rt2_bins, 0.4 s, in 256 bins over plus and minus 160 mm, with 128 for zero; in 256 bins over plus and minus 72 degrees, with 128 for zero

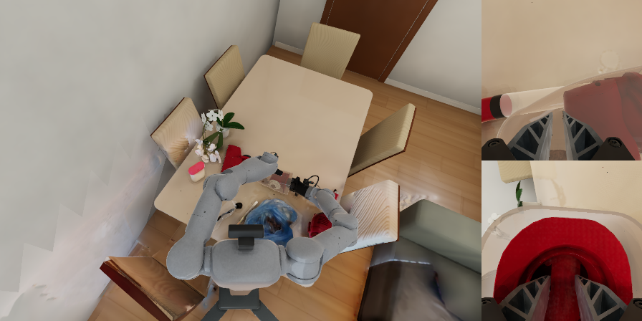R 496 -251 57, 57 77 -30, -28 -15 -95, 19. L 533 -172 110, 36 -21 -91, -52 -85 -1, 9. Camera -146 38 1389, 50 -3 -86, -1 -100 2

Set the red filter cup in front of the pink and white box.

0 124 118 128 128 128 128 255 128 128 127 128 128 128 224
